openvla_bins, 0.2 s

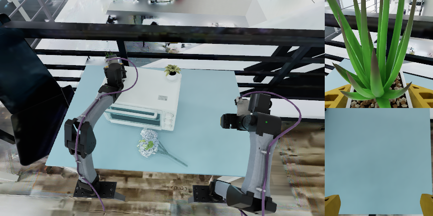R 324 62 749, 1 5 100, 100 4 -1, 79. L -269 -233 926, -29 -69 66, 96 -24 17, 51. Camera 979, 1 -53 -85

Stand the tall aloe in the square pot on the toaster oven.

128 128 128 128 128 128 217 128 129 129 128 128 128 219
